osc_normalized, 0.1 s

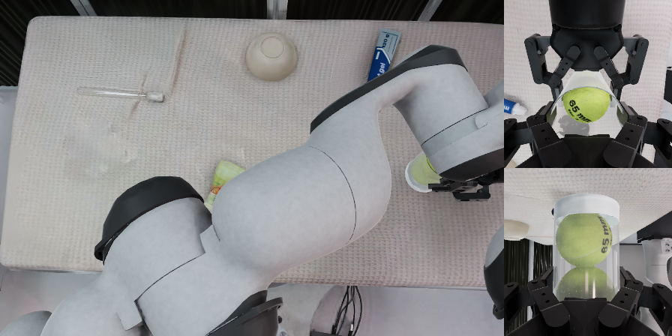R 454 -278 154, -11 93 -34, -99 -12 0, 71. L 454 -281 210, 0 0 -100, -99 -12 0, 71. Camera 177 28 1090, 23 4 -97, 15 -99 0

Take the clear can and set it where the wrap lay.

[0.000, -0.003, 0.001, -0.010, -0.002, -0.002, -1.00, -0.002, 0.002, -0.001, 0.000, 0.000, 0.000, 0.27]
